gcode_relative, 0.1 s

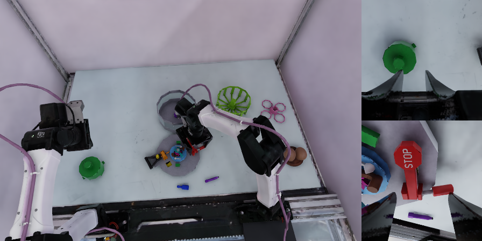R 267 -75 45, 0 8 -100, 43 -90 -7, 67. L 249 329 204, 50 0 -86, 1 -100 1, 27. Camera -91 5 923, 49 -2 -87, -7 -100 -1

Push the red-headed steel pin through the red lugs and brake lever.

T1 G91 G1 X-0.3 Y-1.1 Z6.8 A-0.1 B0.1 C0.0 S69.0
T2 G91 G1 X0.0 Y0.0 Z0.0 A0.0 B0.0 C0.0 S27.7
